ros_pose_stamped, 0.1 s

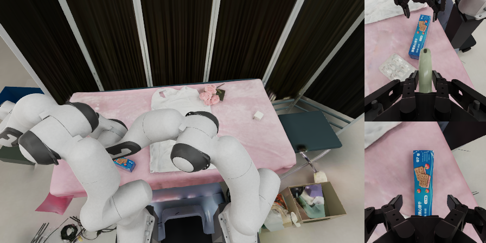R 307 377 119, -1 1 -100, -91 42 1, 85. L 340 590 175, -12 -53 -84, -97 23 0, 28. Camera -185 11 1142, 56 -1 -83, -3 -100 -1
right_pose: {position: {x: 0.3070, y: 0.3768, z: 0.1194}, orientation: {x: 0.537, y: -0.843, z: -0.006, w: 0.002}}
right_gripper: {position: 0.0849}
left_pose: {position: {x: 0.3404, y: 0.5900, z: 0.1750}, orientation: {x: 0.596, y: -0.751, z: 0.178, w: 0.223}}
left_gripper: {position: 0.0283}

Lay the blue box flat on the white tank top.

right_pose: {position: {x: 0.3152, y: 0.3892, z: 0.0987}, orientation: {x: 0.534, y: -0.845, z: 0.001, w: 0.002}}
right_gripper: {position: 0.0850}
left_pose: {position: {x: 0.3448, y: 0.6020, z: 0.1669}, orientation: {x: 0.584, y: -0.760, z: 0.174, w: 0.226}}
left_gripper: {position: 0.0002}
